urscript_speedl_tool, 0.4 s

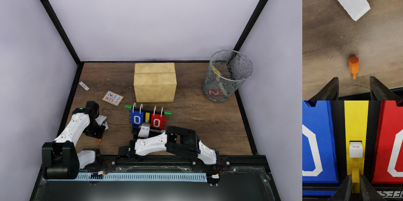R -37 878 355, 17 35 92, 98 1 -18, 8. L -310 905 315, -1 100 -8, 97 0 -25, 35. Camera 959, -1 86 52, 100 1 0

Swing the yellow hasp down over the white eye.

speedl(in_tool([0.000, 0.000, 0.000, 0.00, -0.01, 0.00]), a=5) # right
rq_move(255) # right
speedl(in_tool([0.000, 0.000, 0.000, 0.00, 0.00, 0.00]), a=5) # left
rq_move(161) # left
